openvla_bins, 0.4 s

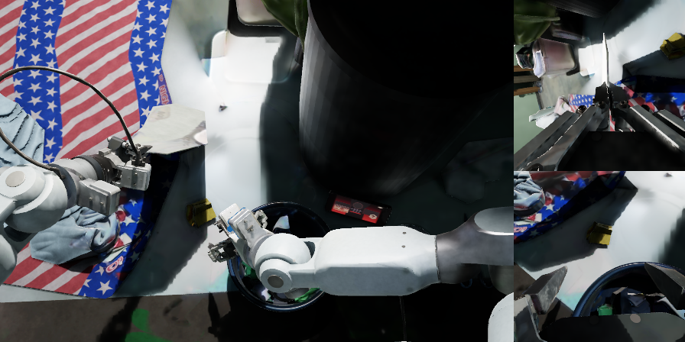R -66 132 1089, -37 -8 93, 76 -60 26, 101. L -212 -45 948, 37 -29 88, -20 90 39, 2. Camera 1188, 0 -39 -92

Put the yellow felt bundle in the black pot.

105 120 156 129 128 131 254 117 116 156 142 128 130 0
